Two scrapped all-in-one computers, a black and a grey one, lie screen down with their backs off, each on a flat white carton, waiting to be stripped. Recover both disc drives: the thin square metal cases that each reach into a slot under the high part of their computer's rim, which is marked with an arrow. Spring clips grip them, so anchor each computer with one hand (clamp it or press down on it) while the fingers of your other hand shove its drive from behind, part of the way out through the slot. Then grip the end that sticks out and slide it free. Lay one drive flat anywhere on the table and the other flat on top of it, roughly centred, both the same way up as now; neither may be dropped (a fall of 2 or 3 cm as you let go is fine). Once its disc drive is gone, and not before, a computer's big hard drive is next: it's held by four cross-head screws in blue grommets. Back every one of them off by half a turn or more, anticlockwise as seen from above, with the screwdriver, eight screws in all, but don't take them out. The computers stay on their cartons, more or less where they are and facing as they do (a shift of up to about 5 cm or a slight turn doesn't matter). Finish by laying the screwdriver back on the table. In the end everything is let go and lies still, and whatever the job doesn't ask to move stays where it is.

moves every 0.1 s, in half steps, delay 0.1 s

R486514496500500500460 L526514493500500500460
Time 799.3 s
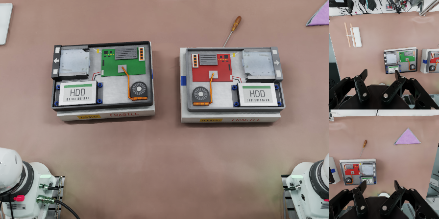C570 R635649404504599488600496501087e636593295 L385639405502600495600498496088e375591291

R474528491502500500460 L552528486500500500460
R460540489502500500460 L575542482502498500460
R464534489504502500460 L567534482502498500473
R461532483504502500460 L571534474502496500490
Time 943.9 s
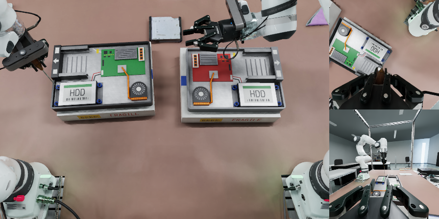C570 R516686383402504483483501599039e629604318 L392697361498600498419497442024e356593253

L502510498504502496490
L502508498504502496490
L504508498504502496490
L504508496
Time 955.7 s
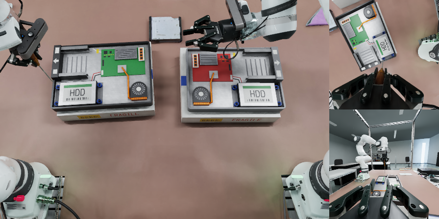C570 R516686383402504483483501598039e629604318 L391692364500600498448498415024e354593253

L512492436504592498490
L511492418504562498490
L511494406506544496490
L511496406506534496490
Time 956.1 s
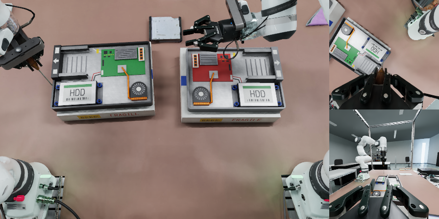C570 R516686383402504483483501598039e629604318 L391692356499600497420497440024e348596249

L511498414508528496490
L512500426508524498490
L510500448508520498490
L509510466508516500490
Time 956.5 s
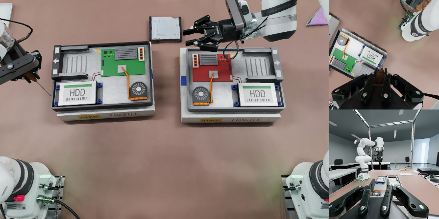C570 R516686383402504483483501598039e629604318 L392691345500600497415499447024e341602240

L509518482506512500490
L510524490506510500490
L510526494506510500490
L510526500506508500490
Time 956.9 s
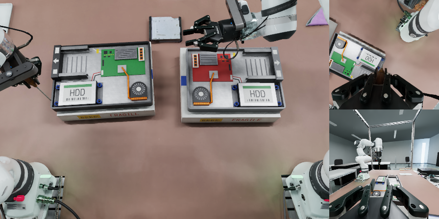C570 R516686383402504483483501598039e629604318 L391694343500600497414499449024e340604238

L510524502506508498490
L510524504506508498490
L510522506506506498490
L510518506506506498490
